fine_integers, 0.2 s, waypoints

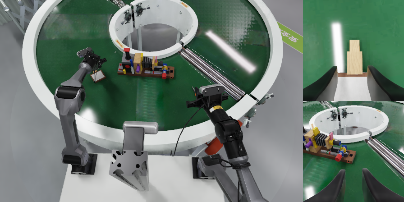R 253 -225 288, 90 23 -37, 26 -97 2, 22. L 527 331 55, 41 29 -86, 58 -81 0, 39. Camera -145 -39 921, 47 1 -88, 4 -100 1
25333,-22535,28835,-24730,-3377,-16792,2207,52663,33051,5465,-27499,-8816,-7485,3855

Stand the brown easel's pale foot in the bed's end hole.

25333,-22535,28846,-24736,-3423,-16810,2345,52985,33044,4948,-27523,-8776,-7492,3960
